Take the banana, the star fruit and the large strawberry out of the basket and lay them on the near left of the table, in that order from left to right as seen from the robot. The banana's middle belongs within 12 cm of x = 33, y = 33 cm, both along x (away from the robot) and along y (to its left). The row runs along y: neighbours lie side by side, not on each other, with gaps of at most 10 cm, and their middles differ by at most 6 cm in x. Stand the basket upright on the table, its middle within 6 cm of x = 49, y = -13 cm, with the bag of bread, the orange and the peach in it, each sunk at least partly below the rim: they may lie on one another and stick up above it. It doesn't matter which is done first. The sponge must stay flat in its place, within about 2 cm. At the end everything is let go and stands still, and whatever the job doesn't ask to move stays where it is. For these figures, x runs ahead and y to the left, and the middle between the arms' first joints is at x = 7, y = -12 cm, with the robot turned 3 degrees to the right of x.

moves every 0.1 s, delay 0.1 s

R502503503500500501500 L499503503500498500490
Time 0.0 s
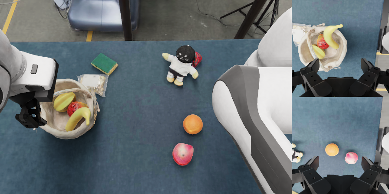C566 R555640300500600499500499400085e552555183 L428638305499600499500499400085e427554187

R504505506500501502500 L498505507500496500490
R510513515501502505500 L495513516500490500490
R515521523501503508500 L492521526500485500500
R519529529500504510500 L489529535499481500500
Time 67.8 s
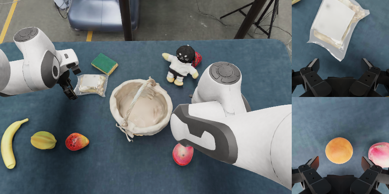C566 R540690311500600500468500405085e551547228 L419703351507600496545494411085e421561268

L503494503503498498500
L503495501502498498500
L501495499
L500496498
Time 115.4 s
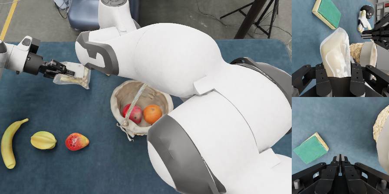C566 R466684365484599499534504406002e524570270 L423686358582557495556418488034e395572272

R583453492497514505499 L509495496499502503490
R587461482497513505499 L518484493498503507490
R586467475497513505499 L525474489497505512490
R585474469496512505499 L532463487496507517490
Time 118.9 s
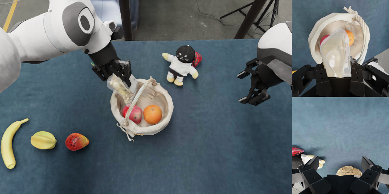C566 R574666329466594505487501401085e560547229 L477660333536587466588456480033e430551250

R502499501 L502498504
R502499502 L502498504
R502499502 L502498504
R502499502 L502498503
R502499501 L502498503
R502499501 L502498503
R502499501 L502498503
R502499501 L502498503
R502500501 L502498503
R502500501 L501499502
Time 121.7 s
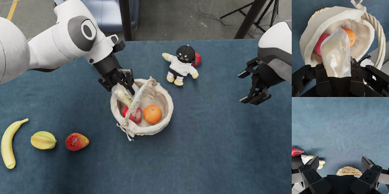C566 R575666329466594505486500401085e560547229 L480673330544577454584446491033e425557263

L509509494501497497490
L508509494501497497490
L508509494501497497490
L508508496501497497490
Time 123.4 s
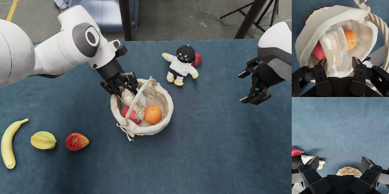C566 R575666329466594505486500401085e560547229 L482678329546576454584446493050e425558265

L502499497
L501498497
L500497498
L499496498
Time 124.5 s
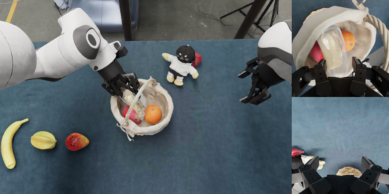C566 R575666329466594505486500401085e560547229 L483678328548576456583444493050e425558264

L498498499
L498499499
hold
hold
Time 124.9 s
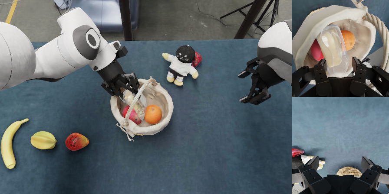C566 R575666329466594505486500401085e560547229 L483677328547576456583445493050e426557263

hold
L496496501
L493491502
L489486502
L486481502
L485477501
L485475502
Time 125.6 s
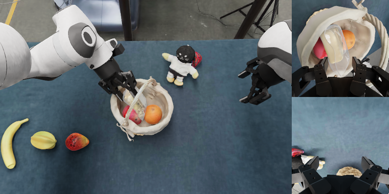C566 R575666329466594505486500401085e560547229 L480675329548577457583445493050e425556261

L485469502
L485464503499501500500
L487459504504501505500
L488456505508501510500
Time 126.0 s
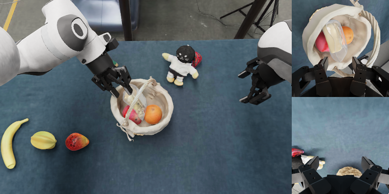C566 R575666329466594505486500401085e560547229 L476667329547577458583445493050e426554256

L487451503509501512500
L485448499507501512500
L473446495504500511535
L462446495501500508535
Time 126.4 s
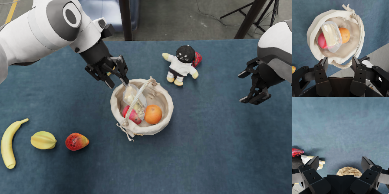C566 R575666329466594505486500401085e560547229 L474654331542584465586451487050e430550246

L451449497499500506535
L446453499498500505523
L454465501498500504511
L465475501498501503500
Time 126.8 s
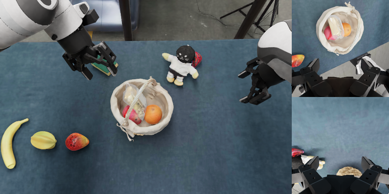C566 R575666329466594505486500401085e560547229 L463639329540586467588455487085e432547236

L478487501498502503500
L486494500498502503500
L490497500498502503500
L491498500498502503500
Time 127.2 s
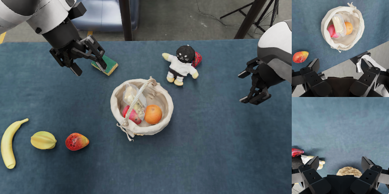C566 R575666329466594505486500401085e560547229 L458634330540586468588455488085e432547235

L491498500498502503500
L491498500498502503500
L491498500498502503500
L491498500498502503500
L492497501498502502500
L494498502
L497499503
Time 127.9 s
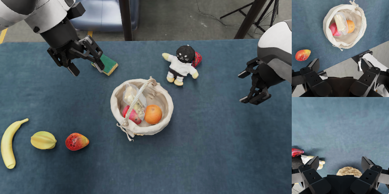C566 R575666329466594505486500401085e560547229 L456634329537587467589457487085e432547235

L499501503
L500502502
L500502502
L500502502
L500502502
L500502503
L500502503
L500502503
L501502503
L501502503
L501502503
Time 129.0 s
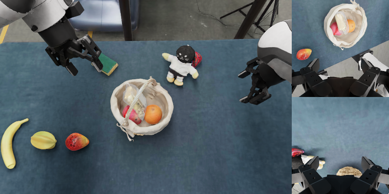C566 R575666329466594505486500401085e560547229 L456633329537587466589457487085e431547235

L501502502
hold
hold
hold
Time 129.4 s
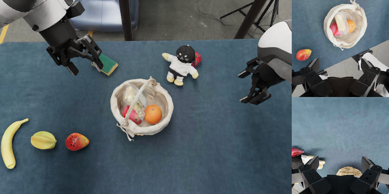C566 R575666329466594505486500401085e560547229 L456634330537586465589456487085e431547237

hold
hold
hold
hold
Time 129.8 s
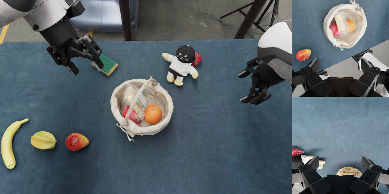C566 R575666329466594505486500401085e560547229 L456634330537586465589456486085e431547237

done
